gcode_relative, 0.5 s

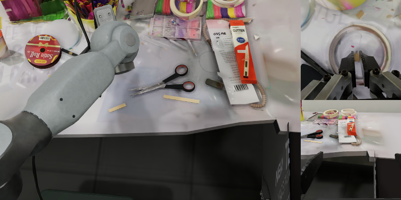R 413 -206 138, 94 16 -30, 15 -99 -3, 100. L 734 216 12, 39 15 -91, 35 -94 0, 8. Camera 153 58 1113, 38 3 -92, 9 -100 0

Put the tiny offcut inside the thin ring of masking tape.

T2 G91 G1 X-0.2 Y-0.2 Z-0.3 A0.0 B0.0 C-0.1 S19.9
